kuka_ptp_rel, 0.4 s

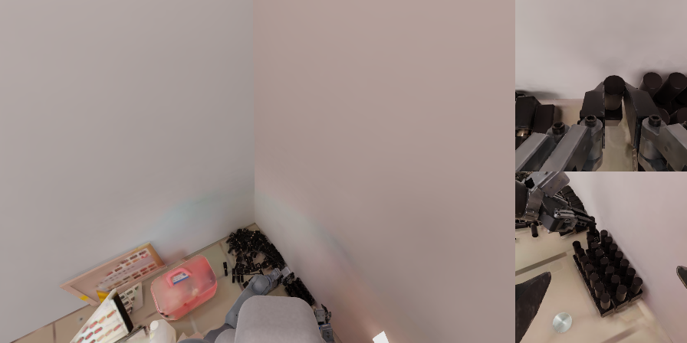R joints -115 71 27 123 12 -14 4, 297 -213 227, 80 11 -59, 15 -99 1, 101. L joints 52 -91 -1 -63 13 17 27, 493 -149 92, 44 -63 -63, -82 -57 -1, 15. Camera -50 33 1539, 68 3 -73, 4 -100 0

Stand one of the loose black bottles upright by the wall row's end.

L: PTP_REL {A1 -0.78, A2 1.12, A3 2.43, A4 0.18, A5 -2.78, A6 0.35, A7 -1.46}
L: GRIP(0.0)
